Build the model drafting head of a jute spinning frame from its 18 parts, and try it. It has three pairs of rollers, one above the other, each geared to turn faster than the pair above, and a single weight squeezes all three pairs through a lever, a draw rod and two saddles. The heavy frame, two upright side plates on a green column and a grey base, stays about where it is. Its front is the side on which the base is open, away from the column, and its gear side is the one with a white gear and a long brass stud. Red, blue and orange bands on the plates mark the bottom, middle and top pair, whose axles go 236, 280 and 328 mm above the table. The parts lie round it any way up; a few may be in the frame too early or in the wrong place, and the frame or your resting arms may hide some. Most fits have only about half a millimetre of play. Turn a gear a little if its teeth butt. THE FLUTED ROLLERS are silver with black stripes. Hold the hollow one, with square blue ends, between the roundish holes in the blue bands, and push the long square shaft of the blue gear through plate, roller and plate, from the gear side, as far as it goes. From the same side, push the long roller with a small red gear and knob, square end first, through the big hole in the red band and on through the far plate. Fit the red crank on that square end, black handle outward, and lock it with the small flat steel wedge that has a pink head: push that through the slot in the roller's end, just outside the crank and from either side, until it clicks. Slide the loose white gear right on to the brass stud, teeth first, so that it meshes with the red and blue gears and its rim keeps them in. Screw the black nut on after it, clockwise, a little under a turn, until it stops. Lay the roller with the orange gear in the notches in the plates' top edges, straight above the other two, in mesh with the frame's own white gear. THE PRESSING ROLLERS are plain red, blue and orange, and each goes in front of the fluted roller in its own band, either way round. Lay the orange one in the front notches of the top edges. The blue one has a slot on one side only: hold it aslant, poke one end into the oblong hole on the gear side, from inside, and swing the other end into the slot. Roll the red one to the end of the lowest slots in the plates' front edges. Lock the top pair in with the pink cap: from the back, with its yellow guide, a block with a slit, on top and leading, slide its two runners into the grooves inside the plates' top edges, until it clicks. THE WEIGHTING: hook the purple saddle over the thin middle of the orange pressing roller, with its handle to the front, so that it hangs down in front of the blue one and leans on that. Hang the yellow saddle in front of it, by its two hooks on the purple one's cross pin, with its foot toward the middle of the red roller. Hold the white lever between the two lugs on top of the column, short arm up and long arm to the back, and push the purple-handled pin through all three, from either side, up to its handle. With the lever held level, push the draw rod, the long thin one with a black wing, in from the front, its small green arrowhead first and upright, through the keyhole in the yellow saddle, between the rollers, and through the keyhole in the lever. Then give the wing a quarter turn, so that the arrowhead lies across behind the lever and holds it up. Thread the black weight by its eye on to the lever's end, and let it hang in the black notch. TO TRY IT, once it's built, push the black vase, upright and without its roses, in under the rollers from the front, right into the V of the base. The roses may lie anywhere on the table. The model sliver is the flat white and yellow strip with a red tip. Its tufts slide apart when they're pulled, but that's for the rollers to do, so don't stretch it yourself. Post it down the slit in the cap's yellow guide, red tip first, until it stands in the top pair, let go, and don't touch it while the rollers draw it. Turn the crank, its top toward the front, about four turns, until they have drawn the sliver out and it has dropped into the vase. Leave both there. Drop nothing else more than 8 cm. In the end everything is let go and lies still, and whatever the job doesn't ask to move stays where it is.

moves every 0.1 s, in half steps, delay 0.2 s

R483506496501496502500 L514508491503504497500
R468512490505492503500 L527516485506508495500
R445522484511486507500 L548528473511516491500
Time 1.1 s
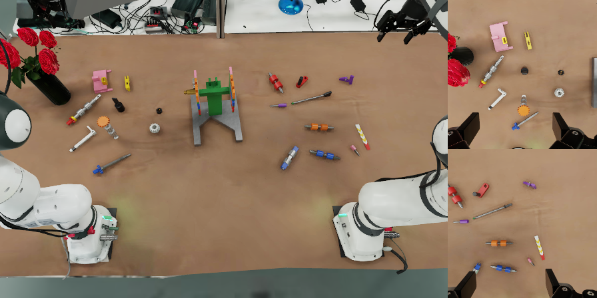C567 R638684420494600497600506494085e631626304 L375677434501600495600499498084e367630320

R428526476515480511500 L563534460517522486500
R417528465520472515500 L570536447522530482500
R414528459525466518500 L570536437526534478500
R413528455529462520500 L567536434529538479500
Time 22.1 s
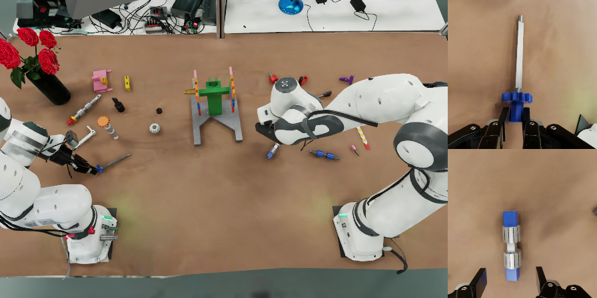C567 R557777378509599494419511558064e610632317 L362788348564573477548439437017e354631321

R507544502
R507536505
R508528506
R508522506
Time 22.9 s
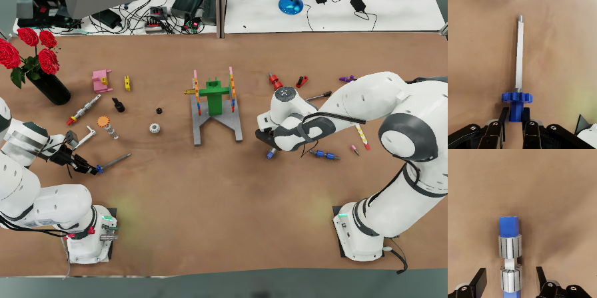C567 R557788376508599492419511558064e606635323 L363788348564573477548439437017e354631321

R509512508503500495500
R509506511505500496500
R509504511505500496500
R509502511506500495500
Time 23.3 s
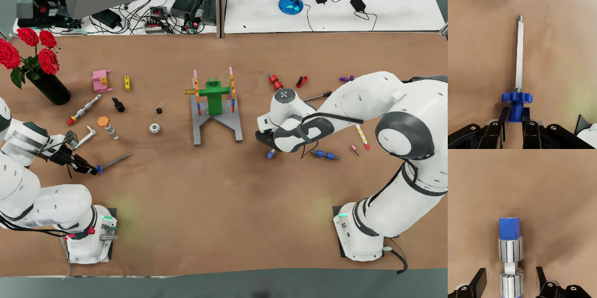C567 R557790376508599492419511558064e605636325 L363788348564573477547439437017e354631321

R509502511503500495500
R508502509503500495500
R508502509503500495500
R508502509503500495500
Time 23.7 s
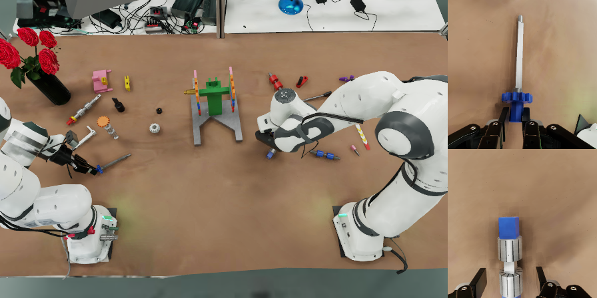C567 R557790376508599492419511557064e605636325 L363788348564573477547439437017e354631321

R508502509503500495500
R508502509503500495500
R508502509503500495500
R506502508503502495500
R504502505
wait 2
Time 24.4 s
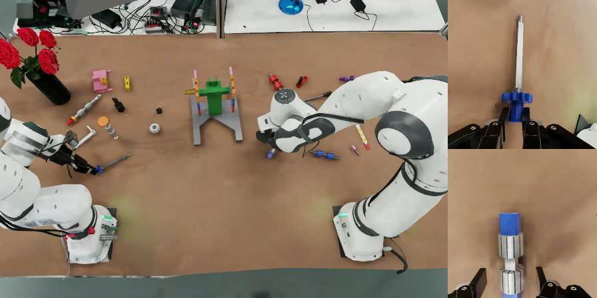C567 R558790377509599493419511557064e605636325 L363788348564573477547439437017e354631321

hold
R498500501502500499460
R498500501500500500460
R497500500500500500460
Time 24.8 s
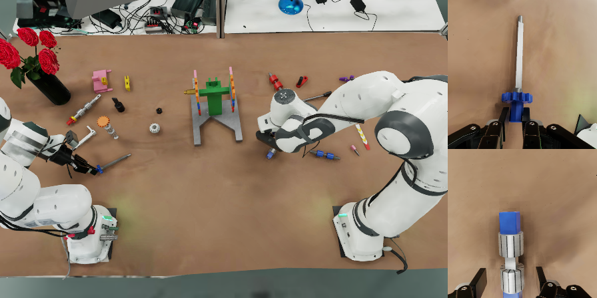C567 R558790377510599494419511558064e605636325 L363788348564573477547439437017e354631321

R497500500500500500460
R497500500500500500467
R497500500500500500471
R497500500500500500471
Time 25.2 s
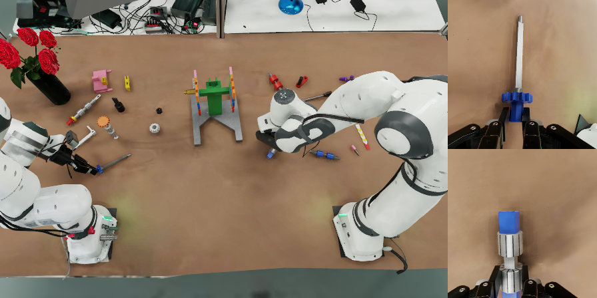C567 R558790377510599494419511558030e605636325 L363788348564573477547439437017e354631321

R497500500500500500471
hold
hold
hold
hold
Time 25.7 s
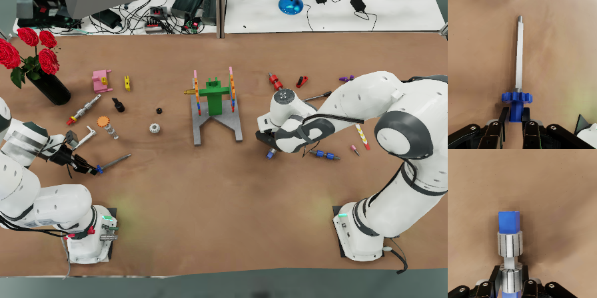C567 R558790377510599494419511558030e605636325 L363788348564573477547439437017e354631321

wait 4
R502486499 L500488500
R502472499 L500474500
R502458499 L500462500
R502444499 L501452502
R502422496501502502490 L503440503
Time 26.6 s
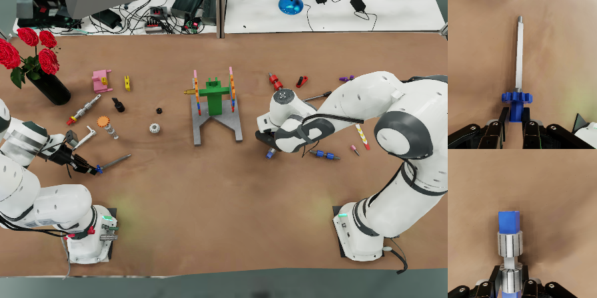C567 R558789378510599494419512558030e606636324 L363786348563573475547438437017e355630318

R501408492503504503490 L507432502
R497384490504506505490 L516416510500500497490
R495366488505506506490 L527404519
R491348489506508508490 L540392532499504496490
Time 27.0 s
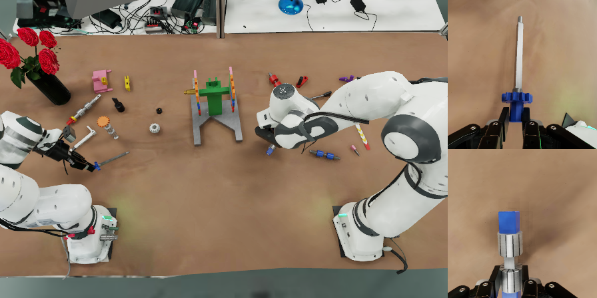C567 R557780379510599496420511559030e609633319 L364777349563573474546437437017e356628308

R488336489509510508490 L551386546499506496490
R482332491510512509490 L561384558497510497490
R479332494512514511490 L567388564497512497490
R475336495512514511490 L574394571496512498490
